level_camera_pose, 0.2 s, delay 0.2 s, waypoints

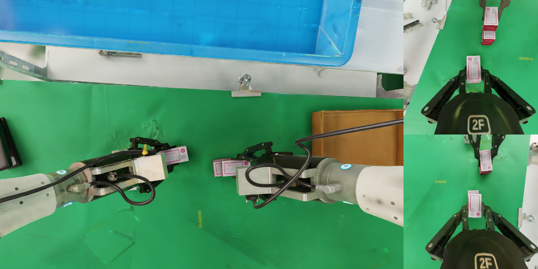R 138 615 -84, -42 91 -3, -7 0 100, 35. L -14 656 -59, 63 77 12, 18 0 -98, 36. Camera 679, 9 100 -1, 100 -9 0
R535654229458591497493500600035 L497664235563577512518500402036

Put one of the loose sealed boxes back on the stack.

R535654229458591497494500600026 L501664233563577509514500401026
